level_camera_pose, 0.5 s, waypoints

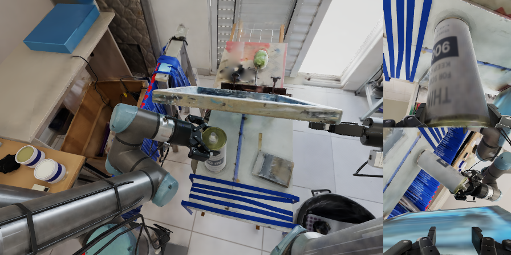R 279 517 311, -93 14 33, -31 -79 -53, 55. L 3 590 315, 76 64 7, -10 0 100, 84. Camera 775, -11 84 53, 99 13 0
R570629328407514533469421447055 L501648329576564507490500600084

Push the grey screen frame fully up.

R570629328407515533469421447056 L500651329576564507491500600044
